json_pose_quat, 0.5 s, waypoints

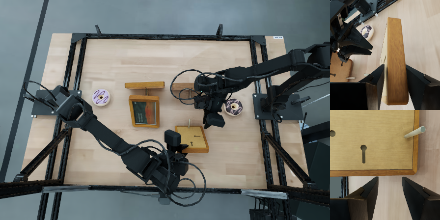R -104 -165 75, -63 25 -74, 76 1 -65, 29. L -214 -74 124, 41 -72 -56, -81 -2 -58, 23. Camera -299 -6 884, 30 1 -95, 2 -100 -1
{"right": {"position": [-0.104, -0.165, 0.075], "rotation": [0.327, -0.685, -0.632, 0.156], "gripper": 0.029}, "left": {"position": [-0.214, -0.074, 0.124], "rotation": [0.063, 0.541, -0.698, 0.464], "gripper": 0.023}}

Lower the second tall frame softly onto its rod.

{"right": {"position": [-0.114, -0.192, 0.084], "rotation": [0.312, -0.690, -0.640, 0.130], "gripper": 0.030}, "left": {"position": [-0.188, -0.073, 0.141], "rotation": [0.106, 0.566, -0.694, 0.433], "gripper": 0.000}}
